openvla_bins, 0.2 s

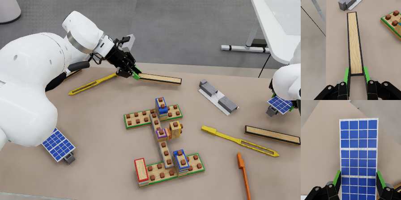R 508 10 865, 18 52 83, 57 63 -52, 72. L -57 -112 972, 70 54 46, -19 76 -62, 31. Camera 738, 0 -64 -77

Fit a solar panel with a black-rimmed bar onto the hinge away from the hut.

128 127 126 127 128 128 93 128 127 126 128 128 128 1
